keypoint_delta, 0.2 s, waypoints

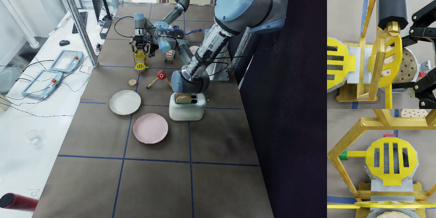R -184 940 1193, 0 86 -50, -100 0 -1, 62. L -102 902 1169, -34 91 22, -1 -24 97, 16. Camera 1008, 1 82 57, 100 -1 0

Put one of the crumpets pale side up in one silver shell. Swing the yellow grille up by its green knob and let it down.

R500501500460499500540499500 L500500500500504484499496516
